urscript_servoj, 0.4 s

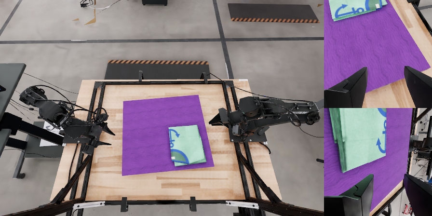R joints 3 32 39 -43 -1 -92, -13 -234 229, -6 80 -59, -5 59 81, 33. L joints -32 43 51 -53 -12 -12, -92 247 245, -18 -69 -70, -97 25 0, 39. Camera -253 8 928, 42 0 -91, -1 -100 -1
servoj([0.0590, 0.5561, 0.6833, -0.7540, -0.0256, -1.5984]) # right
rq_move(148) # right
servoj([-0.5614, 0.7535, 0.8903, -0.9233, -0.2129, -0.2175]) # left
rq_move(130) # left

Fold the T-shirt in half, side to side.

halt
